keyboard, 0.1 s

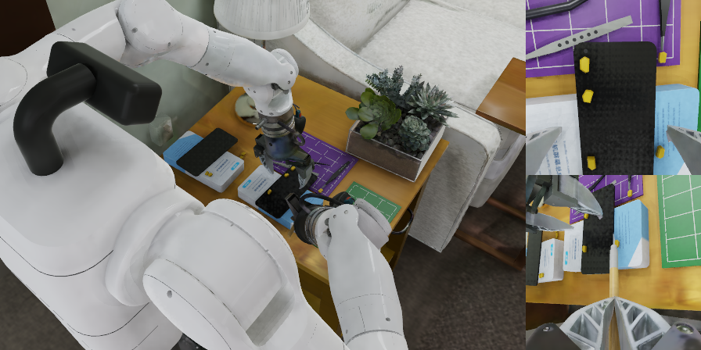R 76 956 666, -23 75 62, 64 60 -49, 7. L 59 1023 847, 15 99 -8, 77 -17 -62, 88. Camera 1089, 0 77 64, 100 0 0

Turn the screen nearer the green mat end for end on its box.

R> d1 s3 x7 L> d1 r1 s1
